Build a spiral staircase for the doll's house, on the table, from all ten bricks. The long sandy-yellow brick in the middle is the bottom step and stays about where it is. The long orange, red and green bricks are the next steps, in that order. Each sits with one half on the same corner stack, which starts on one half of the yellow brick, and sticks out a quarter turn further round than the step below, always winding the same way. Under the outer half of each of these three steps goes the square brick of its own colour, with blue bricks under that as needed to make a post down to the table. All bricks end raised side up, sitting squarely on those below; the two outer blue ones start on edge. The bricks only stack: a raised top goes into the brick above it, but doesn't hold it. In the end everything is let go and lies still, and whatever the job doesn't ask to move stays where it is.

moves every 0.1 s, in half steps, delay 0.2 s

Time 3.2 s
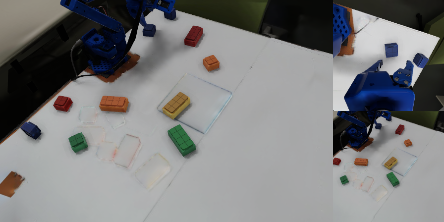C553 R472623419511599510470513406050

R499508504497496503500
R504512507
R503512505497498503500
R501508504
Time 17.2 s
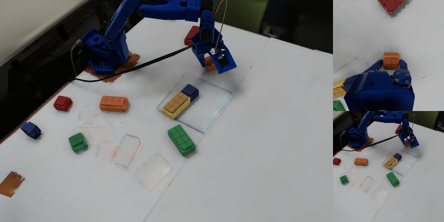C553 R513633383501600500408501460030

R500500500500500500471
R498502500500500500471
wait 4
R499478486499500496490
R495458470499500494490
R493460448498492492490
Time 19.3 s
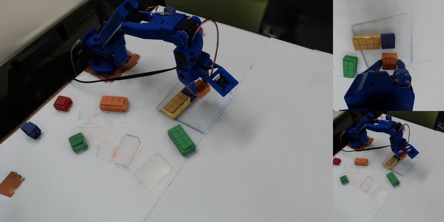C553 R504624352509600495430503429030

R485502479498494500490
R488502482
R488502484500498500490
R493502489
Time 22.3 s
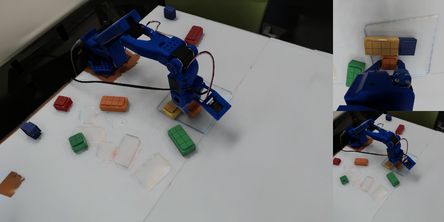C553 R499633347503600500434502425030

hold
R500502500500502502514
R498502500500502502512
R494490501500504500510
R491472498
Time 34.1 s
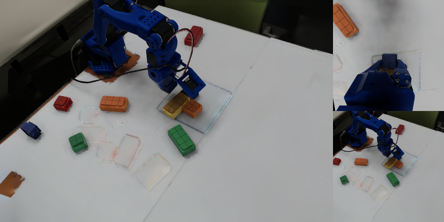C553 R486624359489599512433502425030

hold
hold
R498502498
hold
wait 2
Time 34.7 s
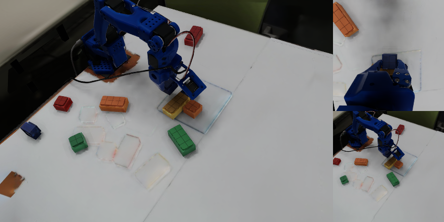C553 R486625359489599512433502426030

hold
R500512498503504503490
R501520496506504507490
R502516498505502505490
R503512497
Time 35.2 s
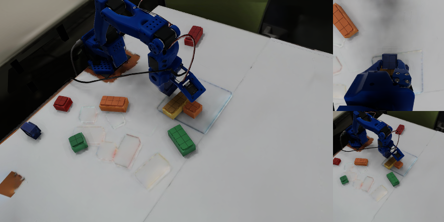C553 R486627359486598515432501427030

R505512495
R505512495
R505512495
R503512497500500500490
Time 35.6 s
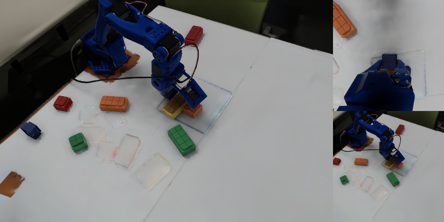C553 R486629358485597516431501427030

R502514498502500502490
R502510500
R502504500
hold
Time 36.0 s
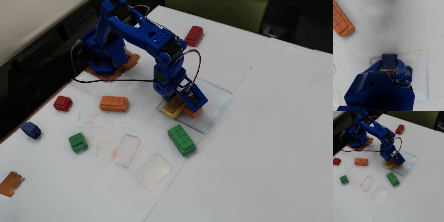C553 R486631358483597518431501427030

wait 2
R502502500500500500514
R502502498500500498512
R494488499500504498510
R488472501500506500500
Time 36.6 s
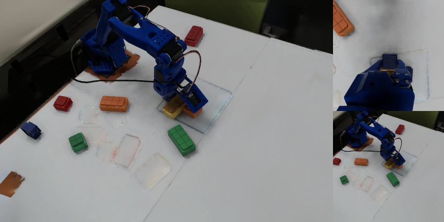C553 R487632358484597517431501428039

R486472493493520497500
R486478491489534496500
R480484492489536498500
R480486494491534498500
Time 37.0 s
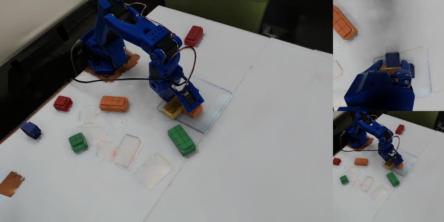C553 R484628357487598516421499438041

R480488494492536500508
R480490494491536498508
R481494496494538499505
R481494496494538499500
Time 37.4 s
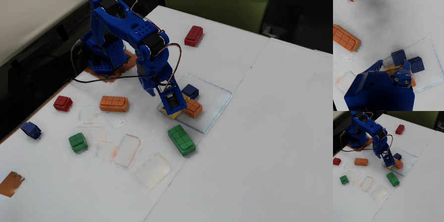C553 R480626355491599513408497462047

R479494497494536499500
R479494497494536499500
R481494496494536499500
R481494498494536499500
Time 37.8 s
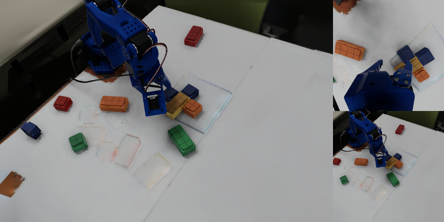C553 R476626354495599511401496489048

R479496499494536499500
R479496499496536499500
R482496500494536499500
R480496500494536499500
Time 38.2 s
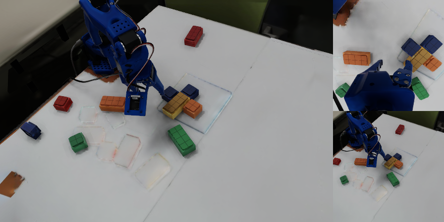C553 R473625354497600508401496517048

R480496500496536499500
R482496500496538499500
R482496502496538499500
R480496502496536499500
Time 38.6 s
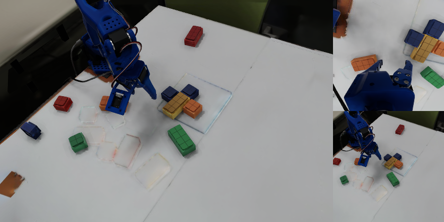C553 R469625353500600505410497543048

R480496502495536497500
R480498502493536497500
R482498504495536497500
R482496504496538499500
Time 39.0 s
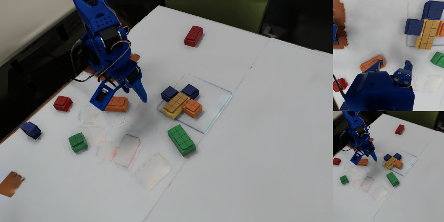C553 R465624354502600502425500566048

R482496502495536497500
R482498502495536497500
R483498506495536497500
R483498506495536497500
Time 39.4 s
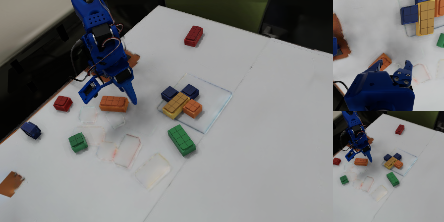C553 R461624354503600499447503585048

R482496504495536497500
R483496506495538497500
R483498508495536497500
R483498508495536497500
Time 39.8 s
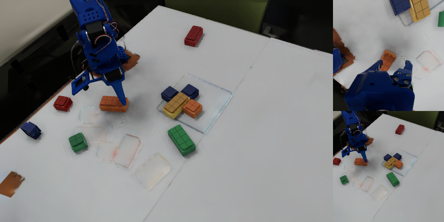C553 R458624355504600495472506596048

R483498506493536495500
R485500505493536495500
R485504507497536497500
R487506507500532498500
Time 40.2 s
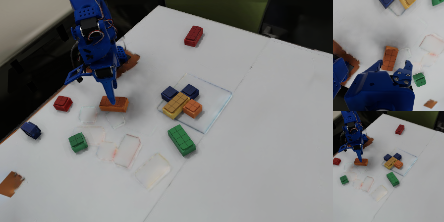C553 R455624356504599490500510599048

R491506506500520498500
R497508503502508500500
R498512502506502501500
R498516502511500502500
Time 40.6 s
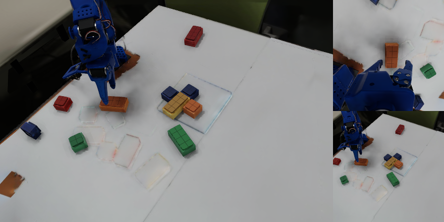C553 R453625356504599488515511598048

R499512504509500502500
R498504502
hold
hold
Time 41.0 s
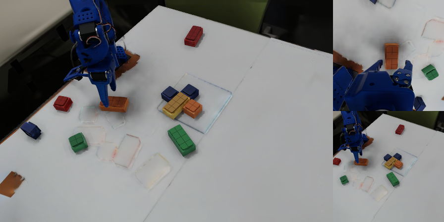C553 R453626356504600492516508598048

hold
R500512502506500501500
R501524504513500501500
R499528504513500501500
R498526502511500502500
R499518504509500502500
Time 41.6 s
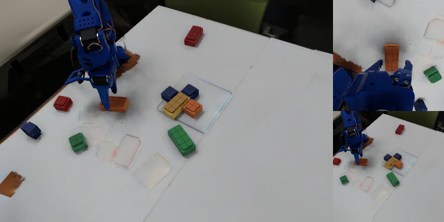C553 R453630356503600496516504599048

R500512502
R500506500
R500504502
R500502502502500500460
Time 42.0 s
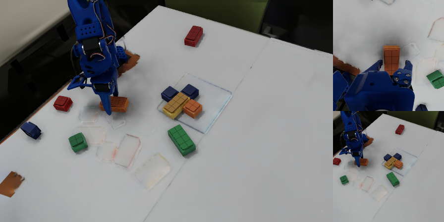C553 R453632356502600499516500599048

R500502502502500500460
R500502502502500500465
R500502502502500500471
R500500502500500500471
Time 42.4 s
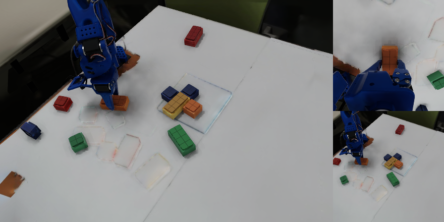C553 R453633356502600500516500599031

R500500502500500500471
R513478493492502500490
R527452482483504496490
R545458471487512495490
R561470462490520494490
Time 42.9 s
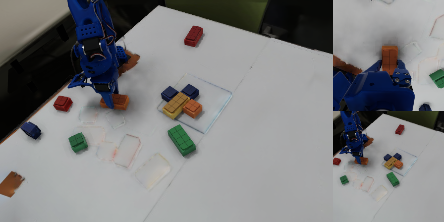C553 R454630356502600499521500598031

R550484476499514496490
R551488482502514498490
R564488482501520496490
R562490484499516496490
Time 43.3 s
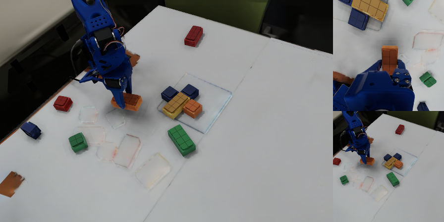C553 R465625350505600494536504593031

R562492492502516498490
R569492497503518497490
R559492497502514498490
R558494503502514498490
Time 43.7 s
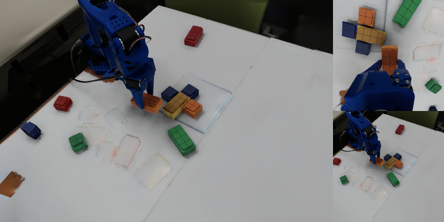C553 R479623347507600494551502586031

R559494507501516496490
R553494509499512496490
R541500509502510498490
R535502509502508500490
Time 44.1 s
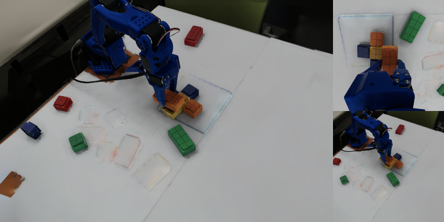C553 R490622348508600494561499579031

R528502508502504500490
R524500507500504498490
R520498506
R518498506500502500490
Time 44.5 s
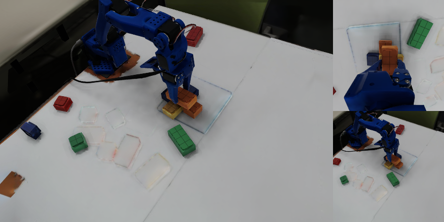C553 R496623349508600495565498576031

R513498505
R509504502
R504508501500500500490
R502508502
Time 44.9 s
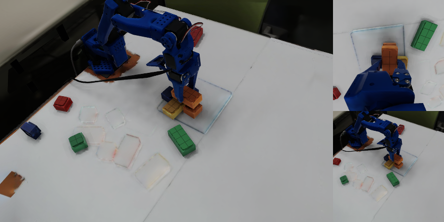C553 R498624350507600496566498575031

R504504499
R502500500
hold
R504496499
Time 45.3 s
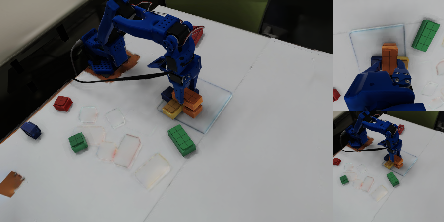C553 R498625350507600497567498574031

R504496499
hold
R499502504503500503490
R495506507505500505490
R493510506506500507490
R498510502
R502512500
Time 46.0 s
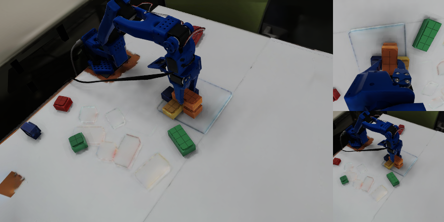C553 R497626351505600498567498574031

R504506499
hold
hold
hold
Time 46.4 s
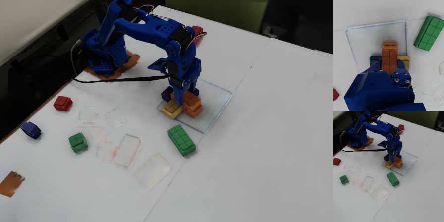C553 R497628351503600500567498574031

hold
hold
hold
R500500500500500500514
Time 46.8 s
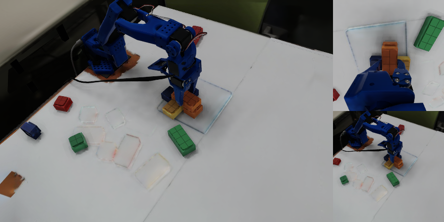C553 R497628351503600500567498574031

R500500502500500500512
R499488506500498498510
R498476509
R481458490495496495500
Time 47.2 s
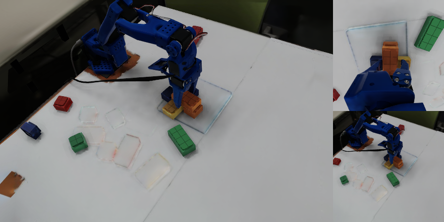C553 R498628351503600500567498575041

R462446469492494492500
R446460461492492494508
R436482461496494499508
R439490466496494499505
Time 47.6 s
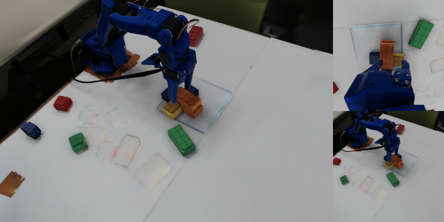C553 R492620348507600496562499579043

R438494471496494499500
R431496475496494501500
R433496476496494501500
R433498482496494501500
